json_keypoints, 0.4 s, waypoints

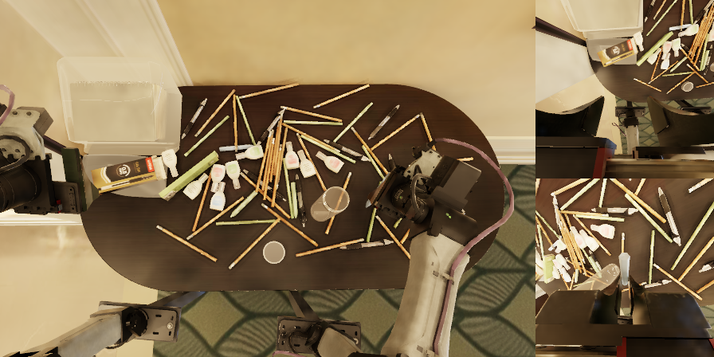R 342 -327 140, 51 12 -85, -27 -92 -29, 12. L 276 275 303, 47 -1 -88, 1 -100 2, 87. Camera 195 -85 822, 24 2 -97, 8 -100 0
{"right": {"points": [280.8, -340.9, 242.1, 346.0, -312.2, 144.2, 337.2, -341.5, 135.0]}, "left": {"points": [219.6, 276.7, 408.9, 276.4, 221.9, 303.9, 275.1, 328.9, 301.9]}}

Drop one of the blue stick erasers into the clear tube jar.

{"right": {"points": [235.3, -307.0, 335.8, 340.5, -270.1, 290.3, 344.1, -289.5, 287.2]}}
